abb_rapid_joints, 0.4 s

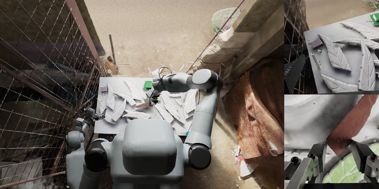R joints -147 -76 69 87 37 -3 -39, 371 -20 32, -17 17 -97, 72 70 0, 38. L joints 119 -73 -70 -135 -25 28 35, 298 323 216, 78 -24 -58, -28 -96 2, 100. Camera 6 13 1389, 31 2 -95, 3 -100 -1
T_ROB_R: MoveAbsJ [-147.3,-75.9,69.4,86.5,36.9,-2.8,-38.7], vmax, fine, tool0;
T_ROB_R: g_MoveTo 38.4;
T_ROB_L: MoveAbsJ [118.6,-72.6,-70.4,-135.2,-24.6,28.2,35.1], vmax, fine, tool0;
T_ROB_L: g_MoveTo 100.4;

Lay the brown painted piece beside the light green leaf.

T_ROB_R: MoveAbsJ [-149.9,-75.2,71.5,84.9,34.7,-3.5,-39.6], vmax, fine, tool0;
T_ROB_R: g_MoveTo 32.9;
